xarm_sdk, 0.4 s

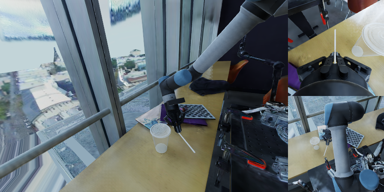R 560 47 59, -45 36 -82, 62 78 1, 8. Camera 393 509 481, 58 -71 -40, -79 -60 -10
arm.set_servo_cartesian([559.9, 46.6, 59.2, 179.6, -35.2, 141.6])
arm.set_gripper_position(79)

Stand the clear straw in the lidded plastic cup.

arm.set_servo_cartesian([581.0, 63.2, 129.8, 162.4, -32.2, 161.1])
arm.set_gripper_position(78)
